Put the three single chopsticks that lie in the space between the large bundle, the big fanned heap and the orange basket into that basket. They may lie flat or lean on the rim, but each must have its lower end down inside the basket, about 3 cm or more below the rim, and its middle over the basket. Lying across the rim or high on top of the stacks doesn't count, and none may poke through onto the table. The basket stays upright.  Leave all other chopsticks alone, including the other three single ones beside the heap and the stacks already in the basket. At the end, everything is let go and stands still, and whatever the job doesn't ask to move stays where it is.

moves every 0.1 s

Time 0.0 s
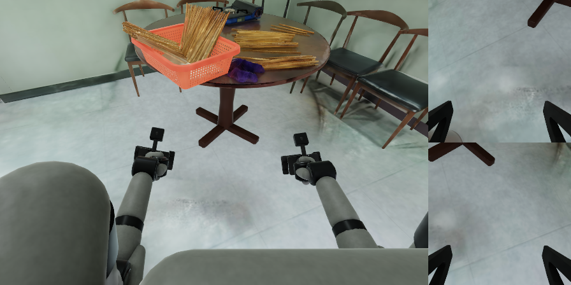C546 R583658383511567573598482502089e575602266 L447654385488565575598521498089e457601267

R500493500e500493500 L500493500e500493500 B500500501
R501486499e500486499 L500487500e500486500
R501481499e500480499 L500480500e500480500
R501478500e500478500 L500477500e500478500
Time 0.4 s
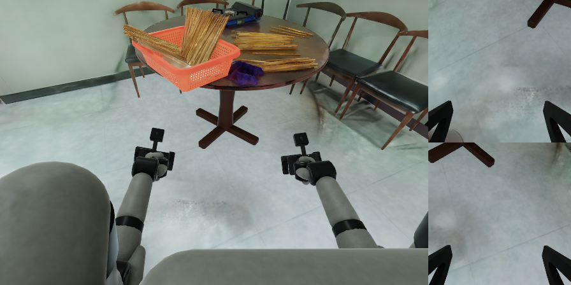C546 R583658383511567573598482502089e575602266 L448654385488565575598521498089e457602267

R501477500e500477500 L500477501e500477501
R500478500e500478500 L500477501e499477501
R500478499e500478500 L499477500e499477501
R501478499e500478500 L500477500e500477500
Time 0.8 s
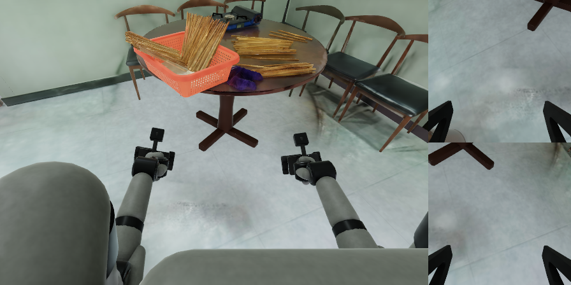C546 R583658383511567573598482502089e575602266 L448654385488565575598521498089e457602267

R501478499e500477500 L500478501e500477501
R501477500e500477500 L500477501e500477501
R501477500e500478500 L500477501e500477500
R500478500e500478500 L500477500e500477500
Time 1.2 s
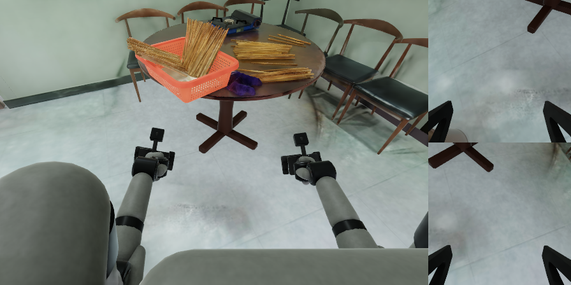C546 R583658383511567573598482502089e575602266 L448654385488565575598521498089e457602267

R500478500e500478500 L500477500e500477500
R500477500e500478500 L499478500e500477501
R501478500e500478500 L500477501e500477501
R501478500e500478500 L500477501e500477501
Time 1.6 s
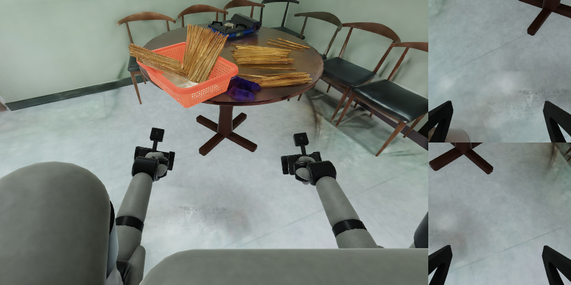C546 R583658383511567573598482502089e575602266 L448654385488565575598521498089e457602267

R500478499e500478500 L500477501e500477501
R500478499e500478499 L500478500e500477501
R501478500e500477500 L499478500e500477500
R501477500e500477500 L500477500e500477500
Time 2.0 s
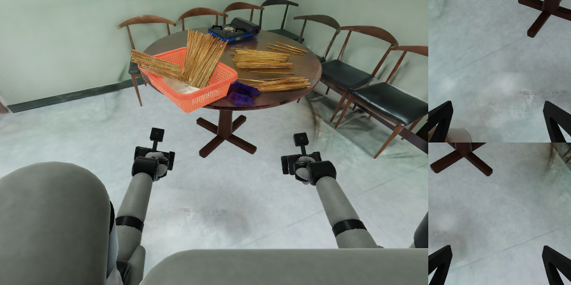C546 R583658383511567573598482502089e575602266 L448654385488565575598521498089e457602267

R500478500e500478500 L500477500e499477500
R500478500e500478500 L500478500e500477500
R500478500e500478500 L500478500e500478501
R501478499e500478499 L500478500e500477501
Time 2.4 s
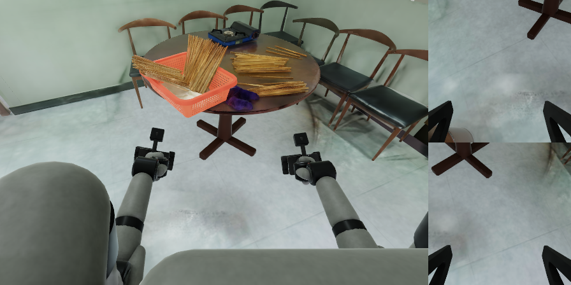C546 R583658383511567573598482502089e575602266 L448654385488565575598521498089e457602267

R501478499e500478499 L500478500e500477501
R500479500e500479500 L500480500e500479501
R501486500e500486500 L500486500e500486501
R500493500e500493500 L500493501e500493501
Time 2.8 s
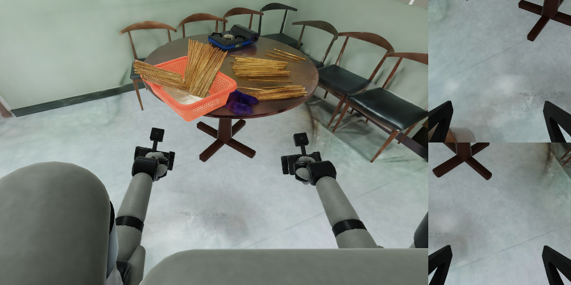C546 R583658383511567573598482502089e575602266 L448654385488565575598521498089e457602267

R500498500e500498500 L500498501e500497501
Re500499500 Le500499500
Re500499500 Le500499500
hold
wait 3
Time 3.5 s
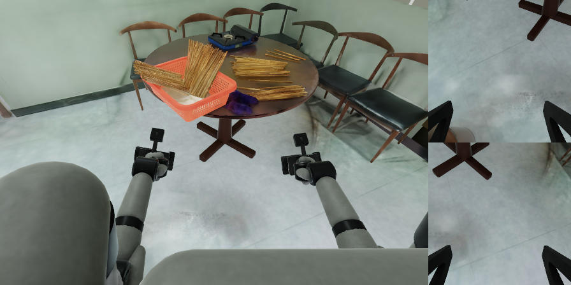C546 R583658382511567573598482502089e575602266 L448654385488565575598521498089e457602267

L500498500
L500498500
R500498500
hold
R500498500
R500498501
R500498501
R500498500
hold
R500498500
R501498500
R500498501
hold
R500498500
hold
R500498500
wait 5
L502497499499501500460
L504496497498503501460
L509493492495507502460
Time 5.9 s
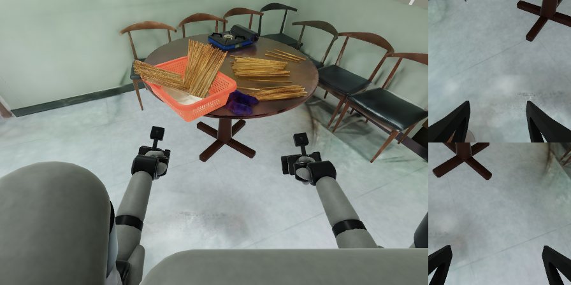C546 R583658383511567573598482502089e575602266 L449652385490566575598521495047e456601267

L513493488492510504474
L518489484489514505489
L520487481487516506500
L519481482488517507500
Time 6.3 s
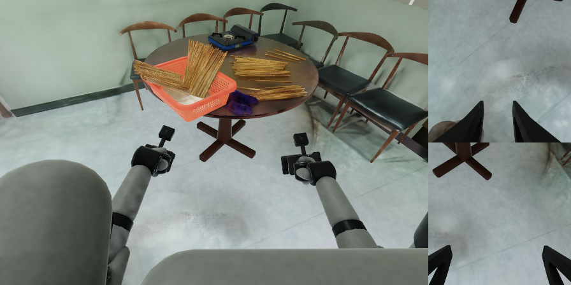C546 R583658383511567573598482502089e575602266 L457649378499576565593524473028e448598266

L519481482488517507500
L519483481487517507500
L519482481487517507500
L519480482487517507500
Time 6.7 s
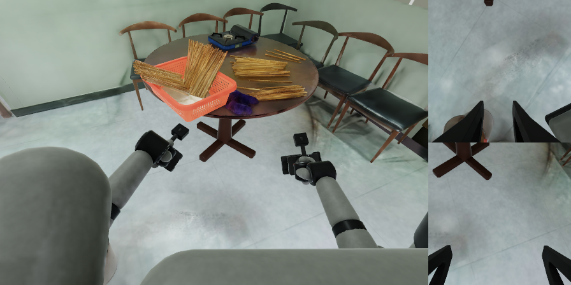C546 R583658383511567573598482502089e575602266 L466643370506587549581524446028e438588271

L519480482487517507500
L518480483487517507500
L517479483488517507500
L517479483488517507500
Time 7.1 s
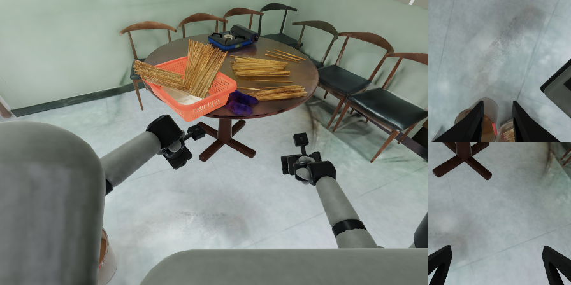C546 R583658383511567573598482502089e575602266 L476636362509595530562518424028e432573280

L516480483487516507500
L515480484488515507500
L513480487489515507500
L513482489491513506500
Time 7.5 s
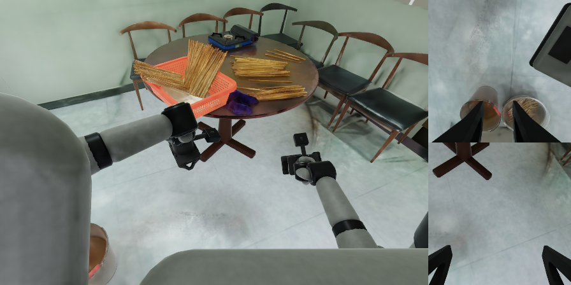C546 R583658383511567573598482502089e575602266 L483630354506599510542507410028e432558289

L512484492492512505500
L513486494494510504500
L510489494495508503500
L506493497497505502500
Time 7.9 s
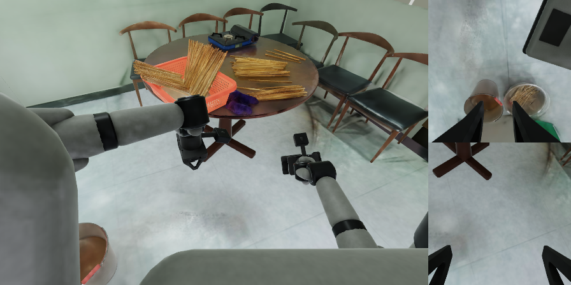C546 R583658383511567573598482502089e575602266 L487626350502600501531500405028e435549293

L503497498498504501500
Le503490503
Le503492502
hold
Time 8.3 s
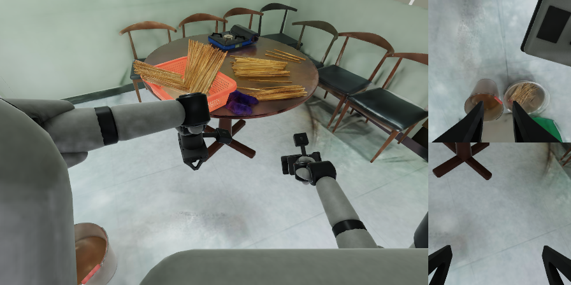C546 R583658383511567573598482502089e575602266 L488625350501600499528499404028e436546294

hold
hold
hold
hold
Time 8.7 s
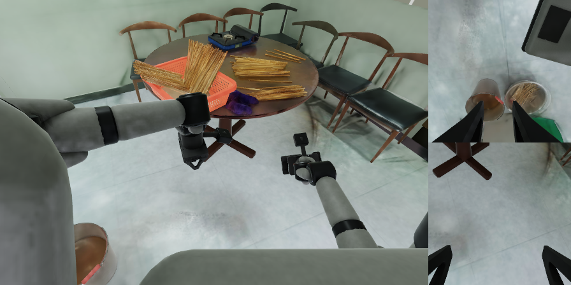C546 R583658383511567573598482502089e575602266 L488626350501600500528500404028e436546295

B505498500
B509496500
B514494499
B517493499
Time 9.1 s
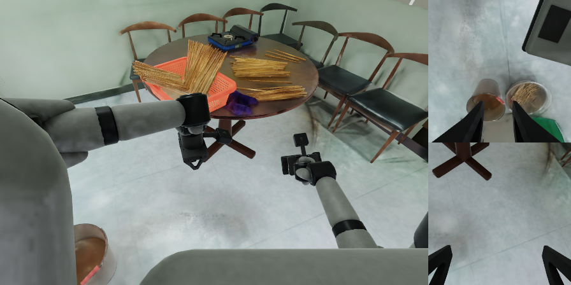C546 R583658382511567573598482502089e575602266 L488626350501600500528500404028e436546294

B517492498
B517492498
B517492498
B518492499
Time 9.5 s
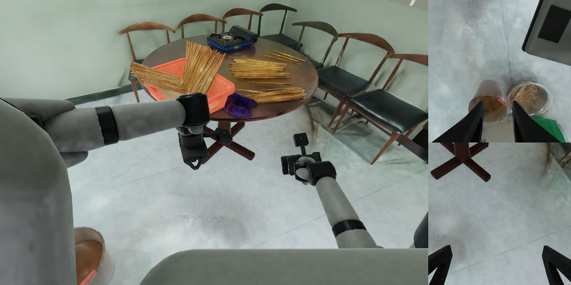C546 R583658382511567573598482502089e575602266 L488626350501600500528500404028e436546294

B518492499
B518492499
B518492499
B517492498
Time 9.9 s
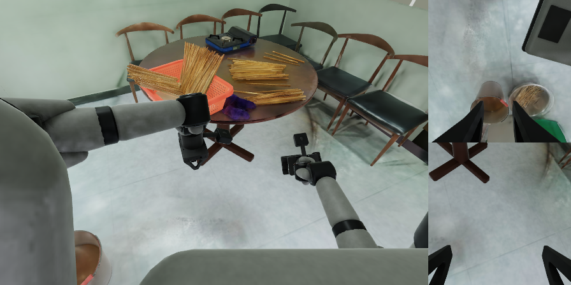C546 R583658382511567573598482502089e575602266 L488626350501600500528500404028e436546294

B517491498
B517491498
B518491498
B518492499
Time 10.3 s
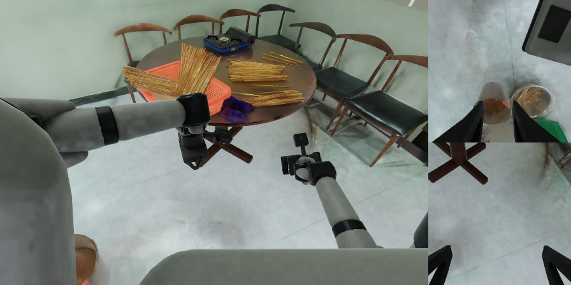C546 R583658382511567573598482502089e575602266 L488626350501600500528500404028e436546294

B518492498
B518492498
B518492498
B518492498
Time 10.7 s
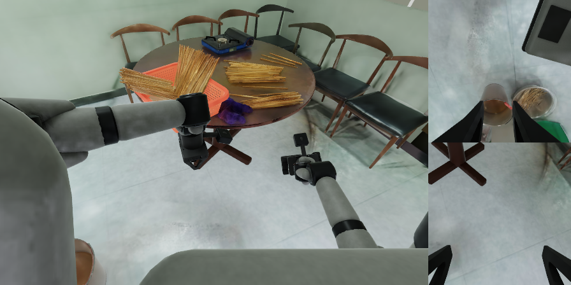C546 R583658382511567573598482502089e575602266 L488626350501600500528500404028e436546294

B517492498
B517492499
B517492499
B517492498
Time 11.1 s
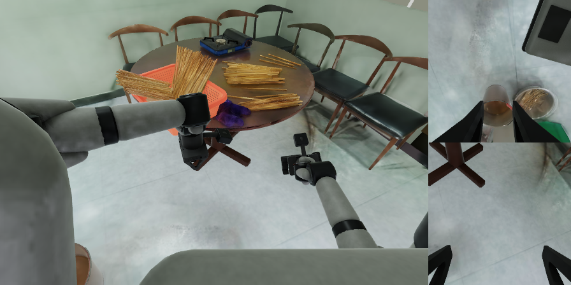C546 R583658382511567573598482502089e575602266 L488626350501600500528500404028e436546294

B518492498
B518491498
B518491498
B518491499
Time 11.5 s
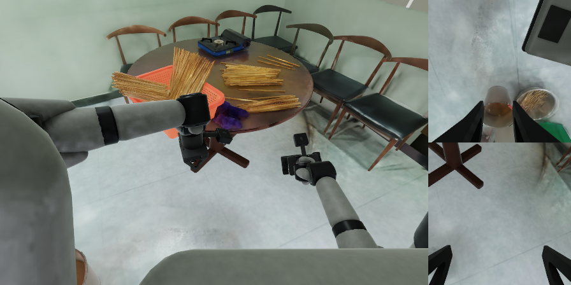C546 R583658382511567573598482502089e574602266 L488626350501600500528500404028e436546294

B518492499
B518492498
B517492498
B517492498
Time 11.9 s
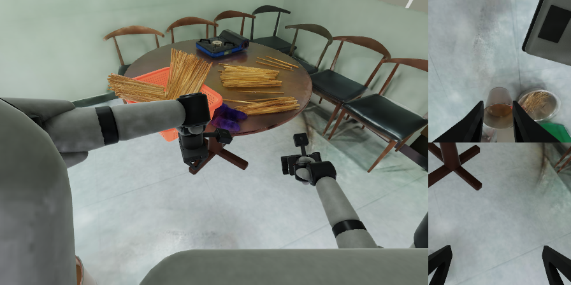C546 R583658382511567573598482502089e575602266 L488626350501600500528500404028e436546294

B517492498
B518492499
B518492499
B518492498
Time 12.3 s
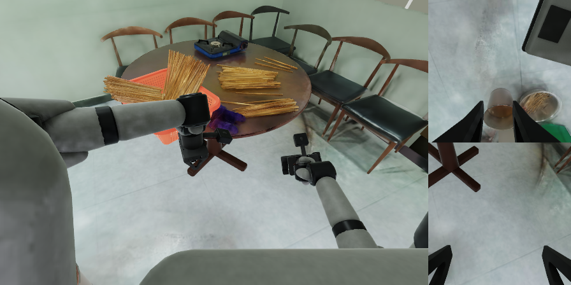C546 R583658382511567573598482502089e575602266 L488626350501600500528500404028e436546294

B518492498
B517492498
B517491498
B517491498
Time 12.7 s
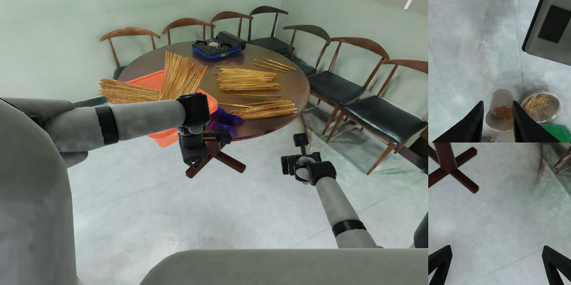C546 R583658382511567573598482502089e575602266 L488626350501600500528500404028e436546294

B518491499
B518492499
B518492498
B518492498
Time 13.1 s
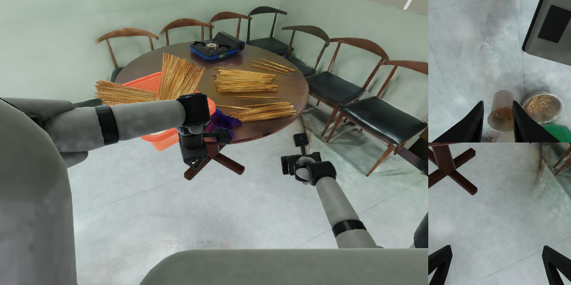C546 R583658382511567573598482502089e575602266 L488626350501600500528500404028e436546294

B518492498
B518492498
B517492499
B517492499
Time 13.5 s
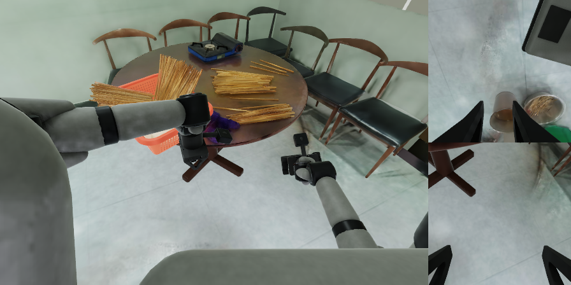C546 R583658382511567573598482502089e575602266 L488626350501600500528500404028e436546294

B517492498
B517492498
B518492498
B518491498
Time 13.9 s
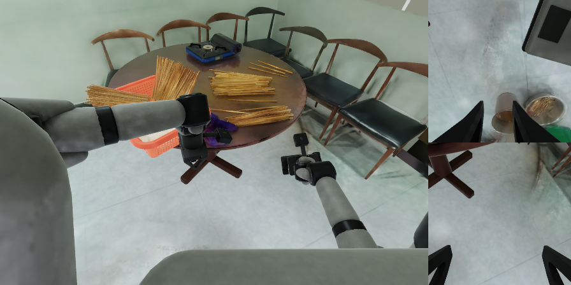C546 R583658382511567573598482502089e575602266 L488626350501600500528500404028e436546294

B518491498
B518491499
B518492499
B518492499
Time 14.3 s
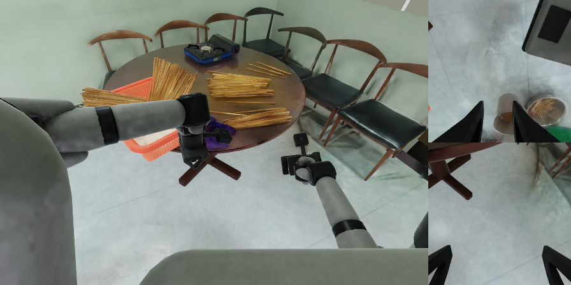C546 R583658382511567573598482502089e575602266 L488626350501600500528500404028e436546294

B517492498
B517492498
B517492498
B518492498
